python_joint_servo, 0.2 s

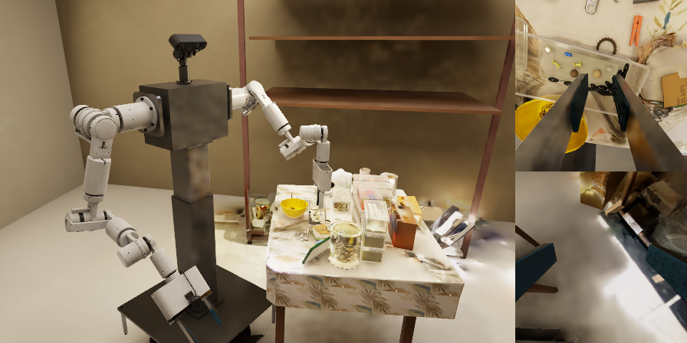R joints -99 78 101 -97 25 45 -14, 513 -406 -54, 73 3 -68, 2 -100 -3, 94. L joints -129 -83 136 -89 -34 111 -94, 471 308 87, 1 0 -100, 70 -72 0, 24. Torso joints 227. Base. Camera 1168 -974 761, -59 73 -34, 78 63 0
right.servo_j([-1.729, 1.357, 1.760, -1.693, 0.445, 0.778, -0.252])
right.gripper.move(0.094)
left.servo_j([-2.256, -1.440, 2.376, -1.556, -0.593, 1.930, -1.635])
left.gripper.move(0.024)
torso.move(0.227)
base.move(0.000, 0.000, 0.000)

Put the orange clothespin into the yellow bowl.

left.servo_j([-2.285, -1.448, 2.370, -1.521, -0.602, 1.931, -1.620])
